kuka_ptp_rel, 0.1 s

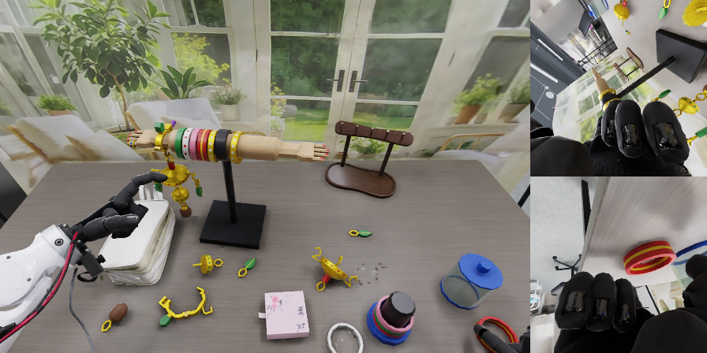R joints -123 -43 79 -98 22 44 -57, 288 -514 18, 65 0 -76, 0 100 -1, 87, tips -57 -98 207, -44 -208 204, -10 -117 108, 4 -115 106, 15 -113 96. L joints 97 -51 -90 -92 -9 -27 -28, 436 199 258, -11 -99 4, 99 -11 -8, 93, tips -66 102 194, -46 217 193, -8 129 111, 4 125 97, 20 119 86. Camera 87 -21 690, 73 2 -68, 2 -100 -1

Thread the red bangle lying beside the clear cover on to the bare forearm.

R: PTP_REL {A1 0.53, A2 -0.31, A3 -0.50, A4 0.78, A5 -0.26, A6 -0.39, A7 0.03}
R: GRIP(88.8)
